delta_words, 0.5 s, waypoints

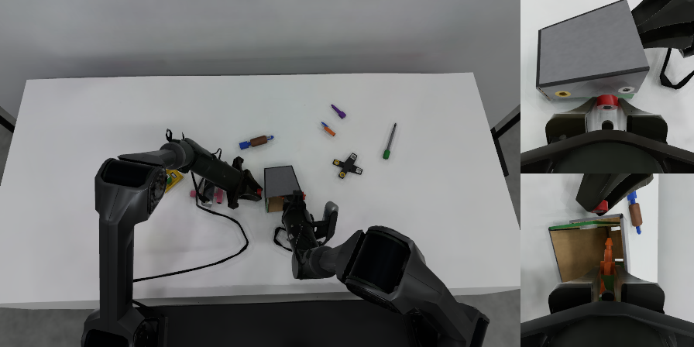R 56 895 296, -15 55 82, 6 -82 56, 14. L -29 922 321, 71 68 -20, -6 -23 -97, 20. Camera 954, -2 93 38, 100 2 0

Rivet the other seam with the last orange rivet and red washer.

R right 0 close 14 L right 3 up 5 near 14 ccw 3 close 20
